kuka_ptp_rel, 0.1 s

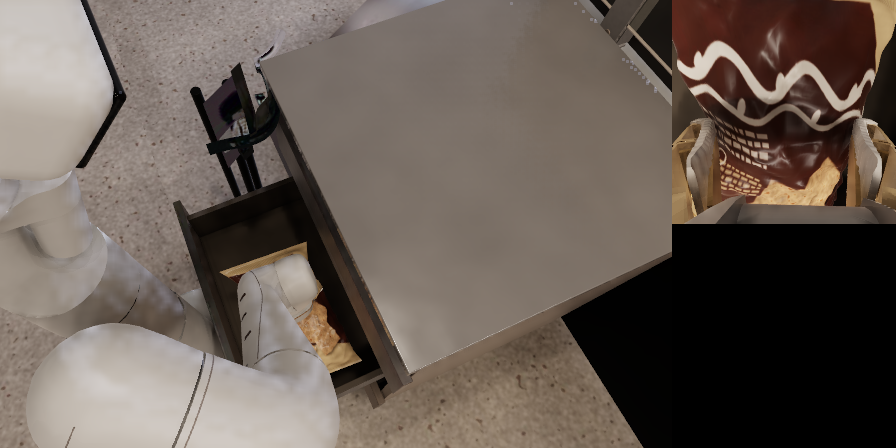R joints -25 23 73 139 -47 32 -8, 265 -50 -308, 10 20 -98, 99 9 12, 104. Camera 227 -329 684, 18 36 -91, 89 -45 0

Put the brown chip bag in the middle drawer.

PTP_REL {A1 -0.10, A2 3.31, A3 -0.18, A4 -0.33, A5 -4.82, A6 1.50, A7 3.01}
GRIP(64.5)
